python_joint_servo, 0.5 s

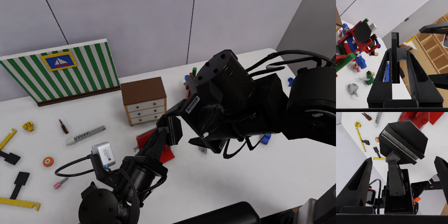R joints 50 102 -119 67 -2 96, 250 -53 267, 42 46 -78, -59 -51 -62, 77. L joints -65 94 -34 -67 24 -47, 258 -10 248, 77 -63 6, -42 -44 79, 17. Camera 58 25 663, 51 -13 -85, -26 -97 0
right.servo_j([0.864, 1.776, -2.079, 1.171, -0.032, 1.670])
right.gripper.move(0.077)
left.servo_j([-1.127, 1.647, -0.599, -1.176, 0.420, -0.828])
left.gripper.move(0.017)

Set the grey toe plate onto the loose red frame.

right.servo_j([0.866, 1.772, -2.078, 1.178, -0.049, 1.631])
right.gripper.move(0.037)
left.gripper.move(0.000)
